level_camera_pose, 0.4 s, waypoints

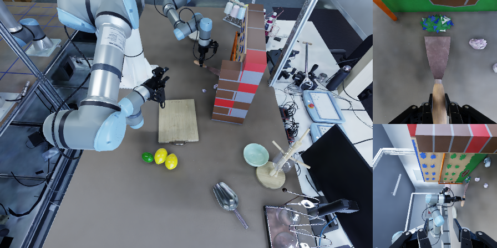R -99 672 803, 57 3 82, -1 100 -4, 55. L 119 915 1199, -2 100 1, -21 1 -98, 28. Camera 1000, 0 82 58, 100 -1 0
R475668451557503582499600496055 L530729550498600501479501402028

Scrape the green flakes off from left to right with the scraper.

L531735550496600501479500402000
